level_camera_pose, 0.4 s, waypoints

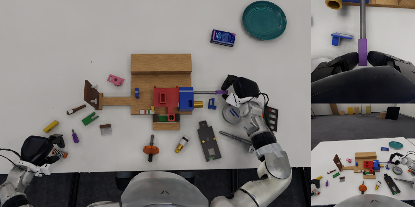R 251 793 220, -50 86 8, 0 -9 100, 13, tips -19 70 118, -18 99 118, -53 46 56. L -335 799 9, 27 96 -9, 37 -2 93, 28, tips 8 65 124, 13 109 122, 51 52 62. Camera 832, 0 98 22, 100 0 0
R563698305450586508500491600013t500500500i500500500m500500500 L416700252527596491537498593028t500500500i500500500m500500500

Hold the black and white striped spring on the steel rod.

R563698305450586508500491600000 L415700251527596490536500593034t500501500i500498500
